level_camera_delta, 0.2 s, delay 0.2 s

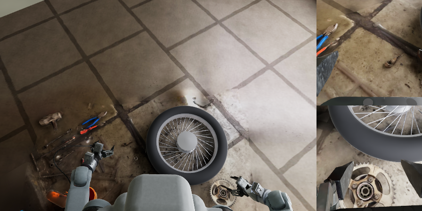R 409 1317 169, -49 78 38, 59 -2 80, 68. L -323 1306 403, 22 59 77, 96 2 -29, 101. Camera 1541, 0 89 45, 100 0 0

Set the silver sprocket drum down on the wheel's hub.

R512590452492466488499
